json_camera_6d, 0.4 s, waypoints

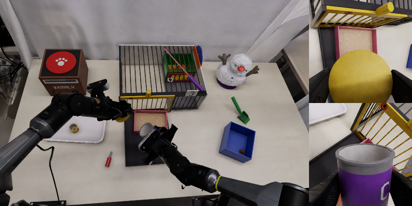R -10 120 746, -41 -32 85, 65 -76 4, 58. L -120 32 703, 43 14 89, 90 -15 -41, 70. Camera 867, 10 -48 -87
{"right": {"position": [-0.010, 0.120, 0.746], "rotation": [-0.634, -0.573, -0.519, 0.653, -0.757, 0.037], "gripper": 0.058}, "left": {"position": [-0.120, 0.032, 0.703], "rotation": [-0.080, -0.978, 0.192, 0.900, -0.154, -0.408], "gripper": 0.070}}

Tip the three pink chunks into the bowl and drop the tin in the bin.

{"right": {"position": [0.029, 0.149, 0.784], "rotation": [-0.745, -0.551, -0.376, 0.613, -0.787, -0.062], "gripper": 0.017}, "left": {"position": [-0.161, 0.031, 0.752], "rotation": [0.000, -0.993, 0.115, 0.944, -0.038, -0.327], "gripper": 0.059}}
